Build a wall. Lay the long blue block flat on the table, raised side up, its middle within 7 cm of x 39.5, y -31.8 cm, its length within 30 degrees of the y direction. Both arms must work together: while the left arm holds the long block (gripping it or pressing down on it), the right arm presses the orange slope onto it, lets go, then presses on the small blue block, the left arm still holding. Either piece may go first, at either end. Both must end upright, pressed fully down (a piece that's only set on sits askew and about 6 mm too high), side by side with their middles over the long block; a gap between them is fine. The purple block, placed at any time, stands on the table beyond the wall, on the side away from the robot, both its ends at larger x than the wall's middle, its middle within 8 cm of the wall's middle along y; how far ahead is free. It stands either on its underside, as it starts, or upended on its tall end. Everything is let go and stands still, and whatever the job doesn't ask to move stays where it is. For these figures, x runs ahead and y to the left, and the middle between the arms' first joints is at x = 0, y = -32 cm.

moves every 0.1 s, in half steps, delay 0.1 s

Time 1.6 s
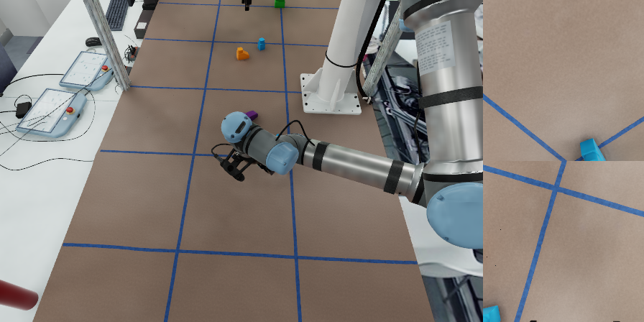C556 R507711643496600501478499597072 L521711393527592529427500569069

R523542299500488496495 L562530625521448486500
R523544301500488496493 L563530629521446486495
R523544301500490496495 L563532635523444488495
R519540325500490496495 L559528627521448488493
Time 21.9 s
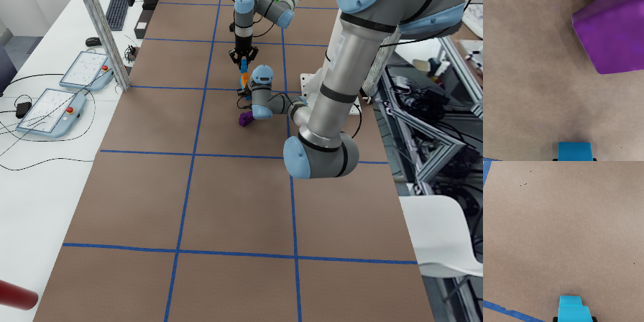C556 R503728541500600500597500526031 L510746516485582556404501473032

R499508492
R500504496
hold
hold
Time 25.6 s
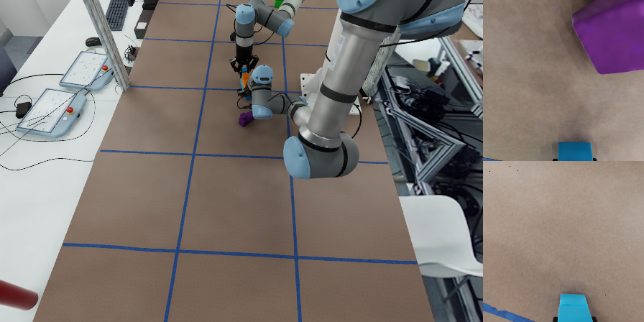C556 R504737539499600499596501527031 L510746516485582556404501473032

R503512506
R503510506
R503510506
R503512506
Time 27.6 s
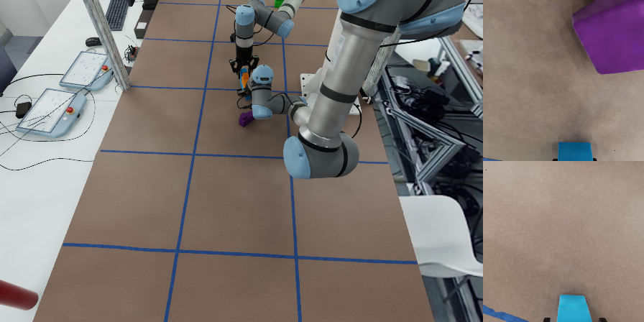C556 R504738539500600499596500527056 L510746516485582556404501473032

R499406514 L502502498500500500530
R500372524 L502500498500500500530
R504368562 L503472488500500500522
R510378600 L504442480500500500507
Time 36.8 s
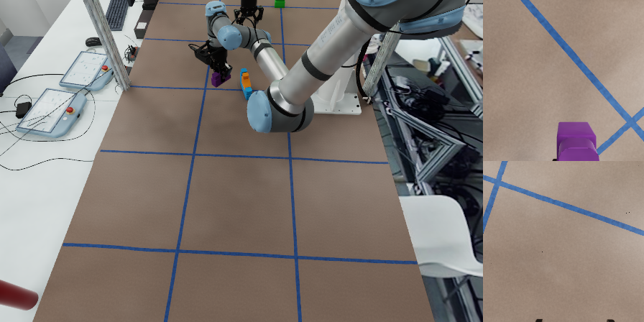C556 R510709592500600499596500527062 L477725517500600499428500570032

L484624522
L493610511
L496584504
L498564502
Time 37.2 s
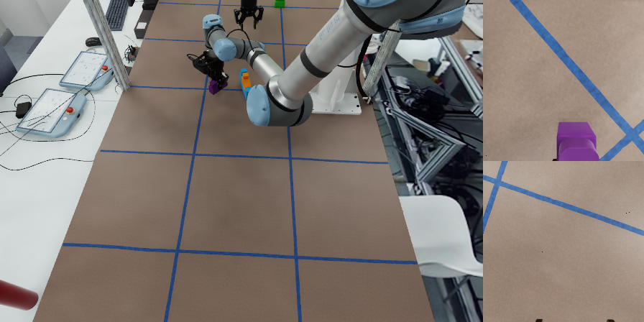C556 R510709592500600499596500527062 L473741520500600499428500570032

L500542502
L500528502
L500516502
L500508502
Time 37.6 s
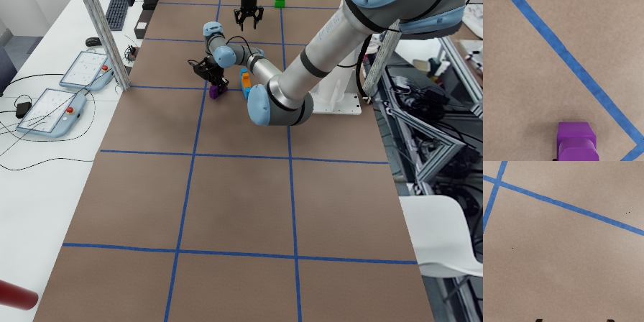C556 R510709592500600499596500527062 L473746520500600499428500570032

hold
hold
hold
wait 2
L500498500500500500530
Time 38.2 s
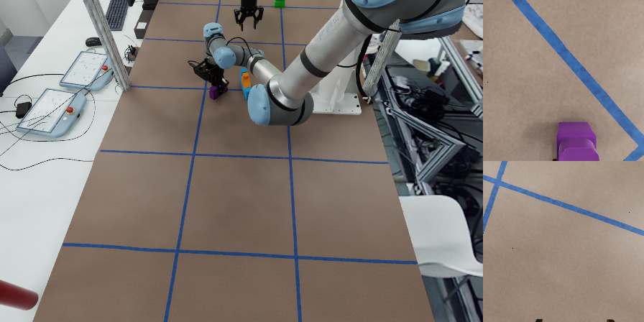C556 R510709592500600499596500527062 L473746520500600500428500570032

L500498500500500500530
L500498500500500500530
L500498500500500500530
L500476500500500500522
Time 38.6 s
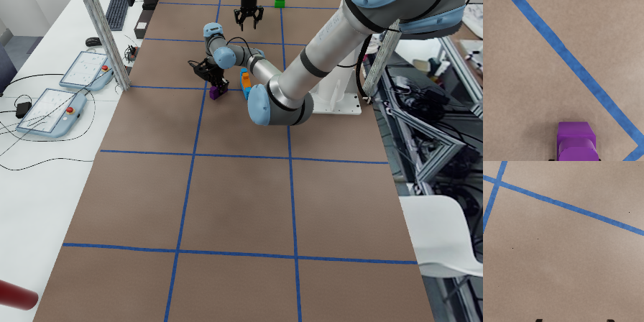C556 R510709592500600499596500527062 L473746520500600500428500570047

L500452500500500500507
L500412496
L499380488
L502364464
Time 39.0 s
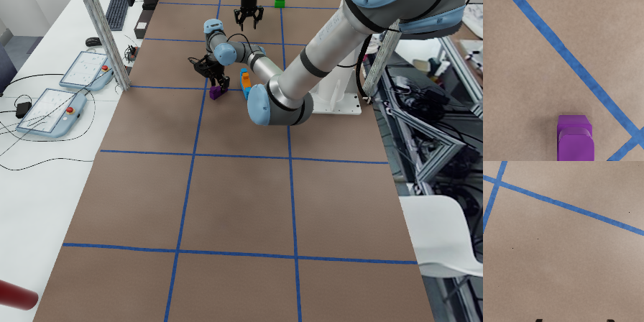C556 R510709592500600499596500527062 L474740521500600500428500570062

L509356443
L514362418
L520368398
L520390400
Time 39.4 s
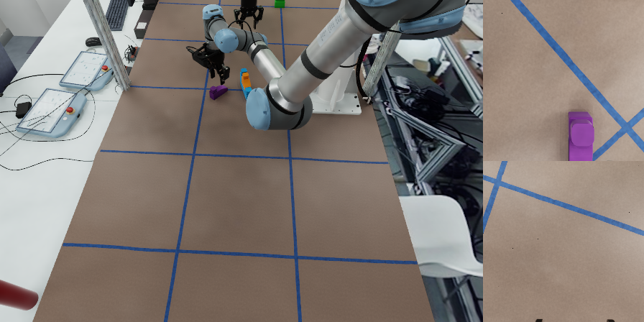C556 R510709592500600499596500527062 L475725516500600500428500570062

L519408406
L514436432
L508460455
L503478474
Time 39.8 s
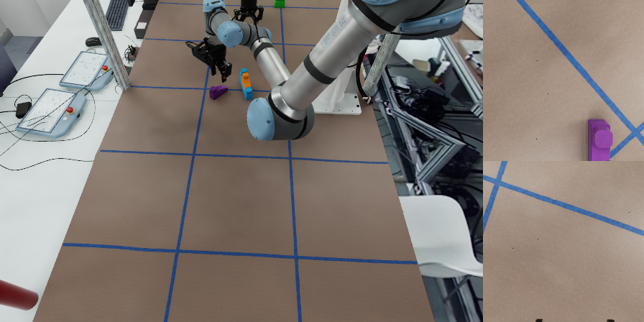C556 R510709592500600499596500527062 L478712505500600500428500570062

L500490484
L499496490
L497498492
L498500496
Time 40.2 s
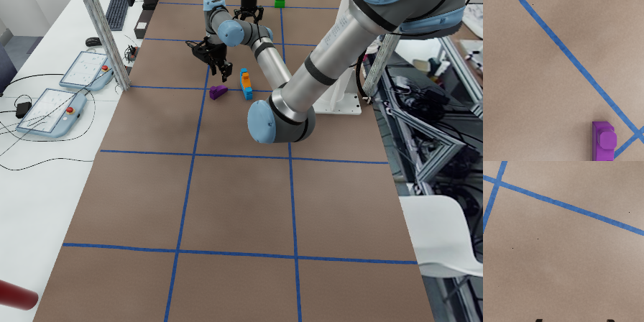C556 R510709592500600499596500527062 L478711503500600500428500570062

hold
hold
hold
hold
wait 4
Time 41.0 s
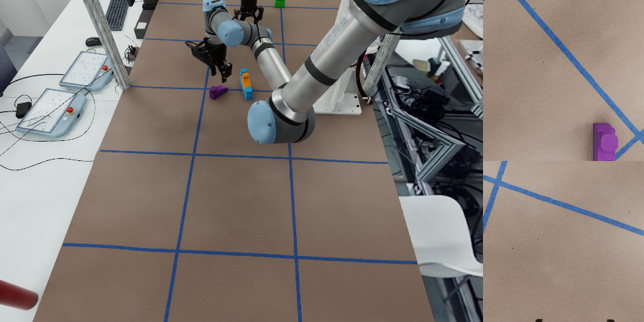C556 R510709592500600499596500527062 L478711502500600500428500570062

hold
hold
hold
hold
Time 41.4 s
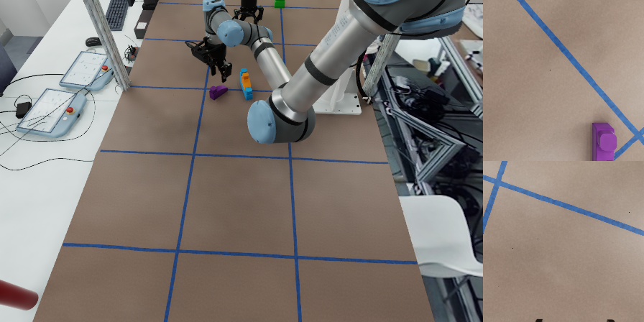C556 R510709592500600499596500527062 L478711503500600500428500570062

hold
hold
hold
hold
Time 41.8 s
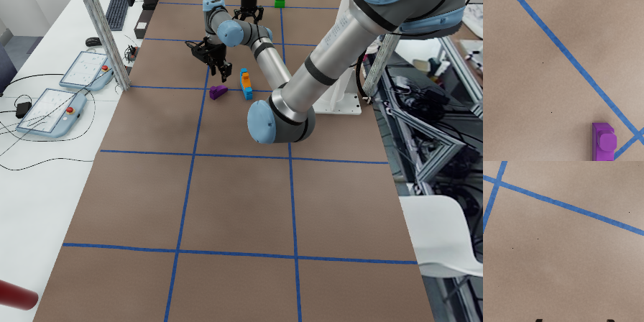C556 R510709592500600499596500527062 L478711503500600500428500570062

hold
hold
hold
hold
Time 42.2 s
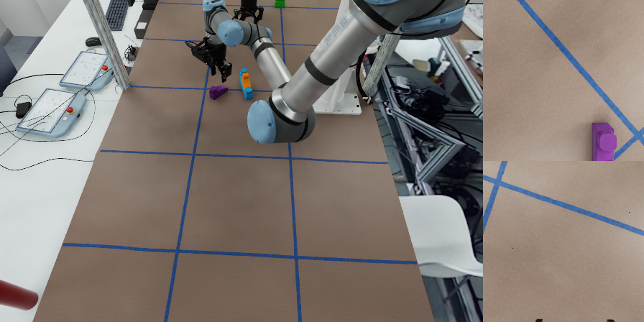C556 R510709592500600499596500527062 L478711503500600500428500570062

done
